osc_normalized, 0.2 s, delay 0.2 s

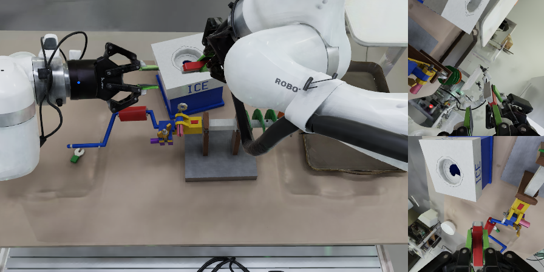R 485 -21 310, 30 42 -85, -87 -25 -43, 14. L 452 89 307, 29 -91 -29, 66 -2 75, 29. Camera -13 -7 858, 51 -2 -86, -1 -100 2

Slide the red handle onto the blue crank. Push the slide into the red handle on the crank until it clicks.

[0.000, 0.000, 0.000, 0.000, 0.000, 0.000, 1.00, -0.009, -0.031, 0.054, -0.249, 0.253, 0.043, 0.32]
